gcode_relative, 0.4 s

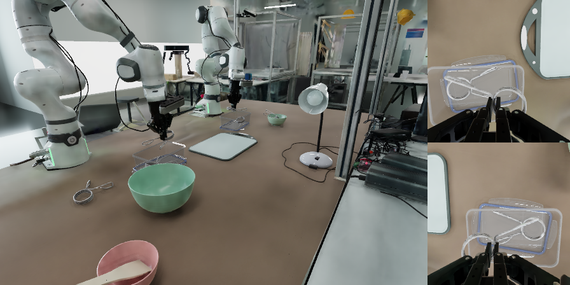R 343 -297 124, -2 13 -99, 5 -99 -13, 8. L 307 320 123, 2 -13 -99, -3 -99 13, 9. Camera 1078 -961 465, -55 76 -36, 81 58 -1

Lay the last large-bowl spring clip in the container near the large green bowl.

T1 G91 G1 X3.5 Y4.6 Z-21.9 A-1.0 B1.2 C-3.2 S0.0
T2 G91 G1 X3.9 Y-2.9 Z-19.7 A2.0 B-3.8 C0.9 S0.0
